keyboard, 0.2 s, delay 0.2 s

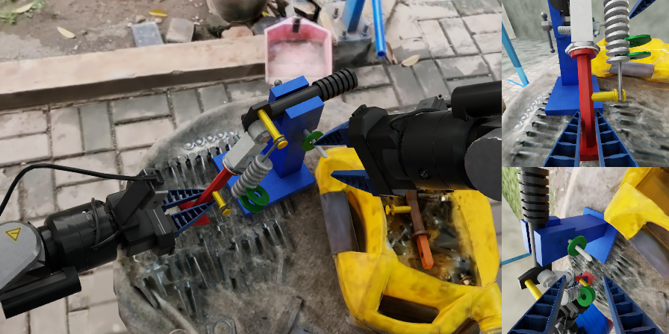R 157 664 399, -53 75 40, 54 66 -53, 48. L -13 784 389, 86 19 47, 48 0 -88, 16. Camera 849, 6 87 50, 100 -7 0

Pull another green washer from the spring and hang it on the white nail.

R> a16 f4 s10 k13 e14 j9 L> x16
